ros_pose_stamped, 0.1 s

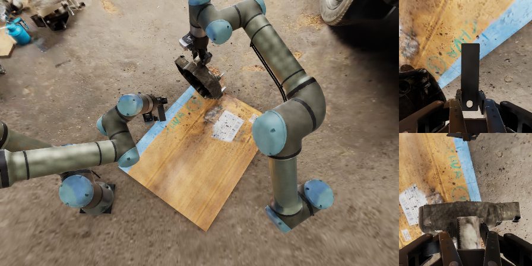R 565 1 328, 1 0 -100, 77 64 1, 49. L 421 191 205, 55 -16 -82, -8 97 -24, 31. Camera -142 3 1117, 41 -1 -91, 1 -100 1
right_pose: {position: {x: 0.5650, y: 0.0008, z: 0.3280}, orientation: {x: 0.423, y: 0.906, z: 0.003, w: 0.003}}
right_gripper: {position: 0.0494}
left_pose: {position: {x: 0.4212, y: 0.1908, z: 0.2048}, orientation: {x: -0.071, y: 0.951, z: -0.106, w: 0.280}}
left_gripper: {position: 0.0309}

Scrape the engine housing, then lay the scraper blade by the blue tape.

right_pose: {position: {x: 0.5640, y: 0.0000, z: 0.3261}, orientation: {x: 0.423, y: 0.906, z: 0.000, w: 0.001}}
right_gripper: {position: 0.0117}
left_pose: {position: {x: 0.4276, y: 0.1948, z: 0.2178}, orientation: {x: -0.104, y: 0.941, z: -0.127, w: 0.297}}
left_gripper: {position: 0.0005}
